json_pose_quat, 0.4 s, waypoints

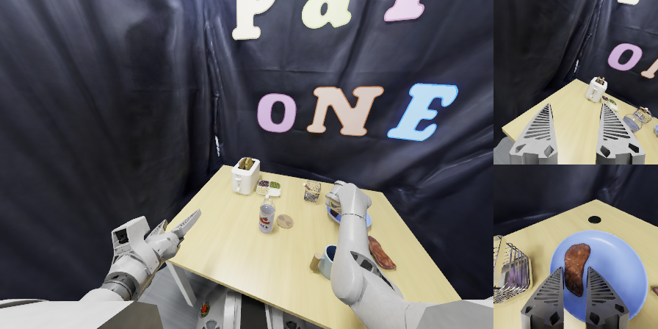R 460 -494 30, 45 -46 -77, -77 -63 -8, 58. L 220 251 250, 94 -3 -34, 9 -94 32, 119. Base. Camera -119 25 660, 87 0 -50, 0 -100 0
{"right": {"position": [0.460, -0.494, 0.030], "rotation": [0.113, 0.844, -0.415, 0.322], "gripper": 0.058}, "left": {"position": [0.220, 0.251, 0.250], "rotation": [0.108, 0.809, 0.132, 0.563], "gripper": 0.119}, "base": [0.000, 0.000, 0.000]}

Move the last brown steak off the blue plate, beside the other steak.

{"right": {"rotation": [0.113, 0.844, -0.413, 0.323], "gripper": 0.052}}
